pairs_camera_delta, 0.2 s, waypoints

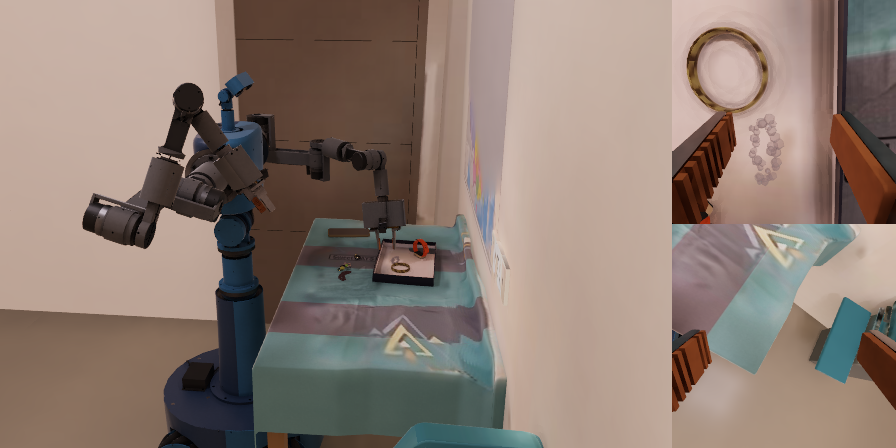R -166 -41 1383, 56 79 23, 39 -2 -92, 68. L 169 73 1980, 10 99 14, -96 6 27, 43. Camera 818, 0 -94 -34

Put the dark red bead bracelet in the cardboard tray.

R: position x=+0 y=+0 z=+0 | L: position x=-34 y=-22 z=-32 rotation rx=-0.2 ry=-0.1 rz=+2.6 grip=-1
